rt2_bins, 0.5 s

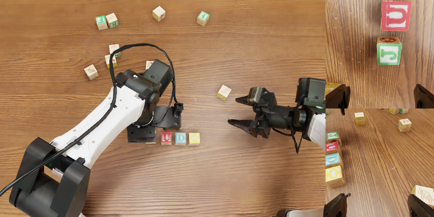R 306 -153 101, 30 83 -46, 94 -34 0, 59. L 266 92 82, -1 0 -100, -100 -2 1, 58. Camera 33 48 892, 33 -1 -94, 0 -100 1

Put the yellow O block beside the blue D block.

0 128 128 128 128 128 128 100 136 147 131 131 131 128 102
